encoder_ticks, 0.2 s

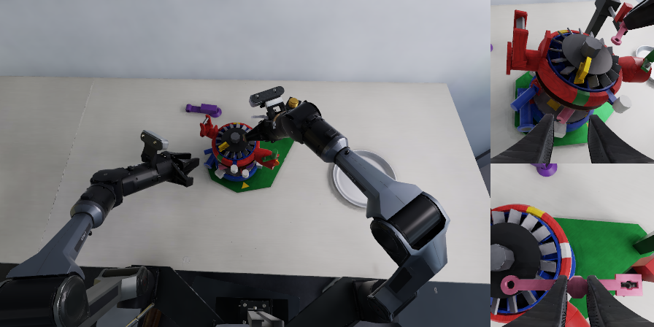R joints 32 109 -93 -3 49 13, 396 -11 204, 42 26 -87, 44 -90 -6, 15. L joints 6 76 -31 -82 43 94, 299 183 196, 57 -62 -54, -55 -78 30, 26. Camera -17 24 871, 42 2 -91, 5 -100 0
2414,3291,993,2015,2603,2200,15,2112,2912,1697,1112,2541,3115,26

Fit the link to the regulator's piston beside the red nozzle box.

2415,3292,1005,2007,2591,2208,0,2112,2912,1697,1112,2541,3115,26
